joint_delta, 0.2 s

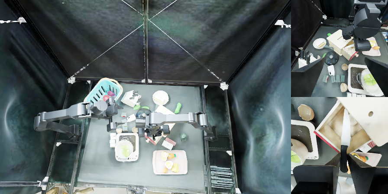R joints 15 115 104 -79 -11 84, -27 -74 139, -19 -1 -98, 9 -100 -1, 12. L joints 1 69 75 -44 1 0, 53 109 290, 11 -78 -62, -99 -14 1, 86. Camera -291 -43 1340, 40 2 -92, 1 -100 -1

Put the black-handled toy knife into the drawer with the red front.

R494492442542521510488
